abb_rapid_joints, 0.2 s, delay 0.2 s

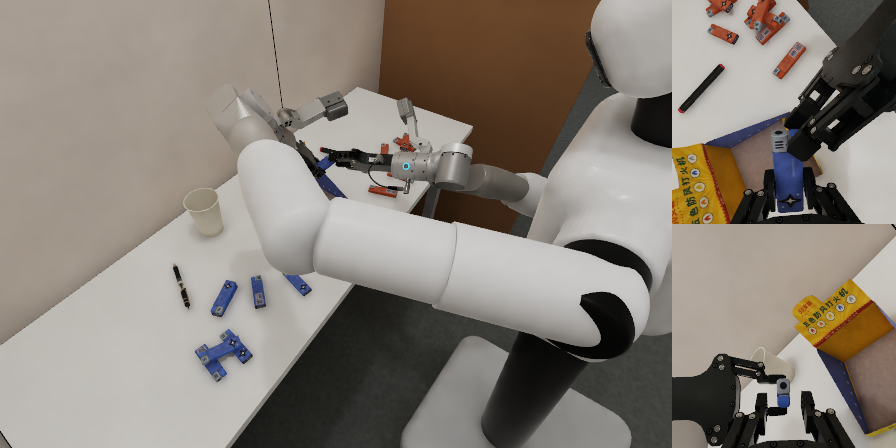R joints 18 8 -43 -114 63 -3 -51, 501 10 215, 94 26 -24, -3 -62 -79, 31. L joints -102 25 108 -55 -46 -9 -68, 533 41 199, -3 -62 -79, -88 39 -27, 25. Camera 64 535 750, 44 -51 -74, -77 -64 -1
T_ROB_R: MoveAbsJ [17.8,7.9,-42.6,-114.0,63.0,-3.0,-51.3], vmax, fine, tool0;
T_ROB_R: g_MoveTo 30.6;
T_ROB_L: MoveAbsJ [-102.1,24.9,107.7,-54.6,-46.1,-9.0,-68.2], vmax, fine, tool0;
T_ROB_L: g_MoveTo 24.7;

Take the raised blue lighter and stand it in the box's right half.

T_ROB_R: MoveAbsJ [19.8,8.3,-43.0,-112.6,64.4,-4.0,-51.5], vmax, fine, tool0;
T_ROB_R: g_MoveTo 0.0;
T_ROB_L: MoveAbsJ [-103.6,24.3,111.1,-54.4,-48.8,-10.0,-67.4], vmax, fine, tool0;
T_ROB_L: g_MoveTo 0.0;
